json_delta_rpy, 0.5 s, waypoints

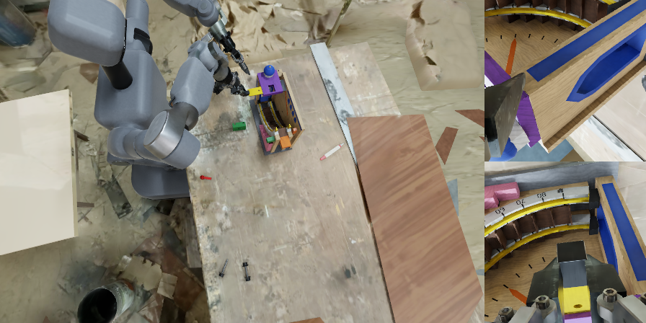R 442 41 238, 50 8 -86, -14 99 1, 18. L 465 172 205, 54 -60 -59, -7 67 -74, 80. Camera 379 -507 1088, 3 26 -96, 100 -8 1

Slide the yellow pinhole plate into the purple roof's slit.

{"right": {"position": {"x": 16.4, "y": 3.0, "z": -0.7}, "grip": 0.00}, "left": {"position": {"x": 0.0, "y": 0.0, "z": 0.1}}}
